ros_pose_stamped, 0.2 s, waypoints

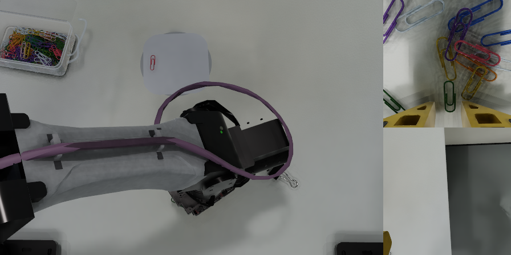R 277 -358 314, 46 -1 -89, 1 -100 1, 94. L 115 -10 12, 0 1 -100, 57 -82 -1, 20. Camera -3 -3 695, 31 2 -95, 1 -100 -1
right_pose: {position: {x: 0.2768, y: -0.3584, z: 0.3144}, orientation: {x: 0.972, y: 0.004, z: 0.237, w: 0.004}}
right_gripper: {position: 0.0943}
left_pose: {position: {x: 0.1146, y: -0.0104, z: 0.0123}, orientation: {x: -0.954, y: -0.298, z: -0.002, w: 0.007}}
left_gripper: {position: 0.0195}

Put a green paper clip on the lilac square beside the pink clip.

right_pose: {position: {x: 0.2767, y: -0.3584, z: 0.3144}, orientation: {x: 0.972, y: 0.004, z: 0.237, w: 0.004}}
right_gripper: {position: 0.0944}
left_pose: {position: {x: 0.1145, y: -0.0108, z: 0.0131}, orientation: {x: -0.954, y: -0.298, z: -0.003, w: 0.007}}
left_gripper: {position: 0.0026}
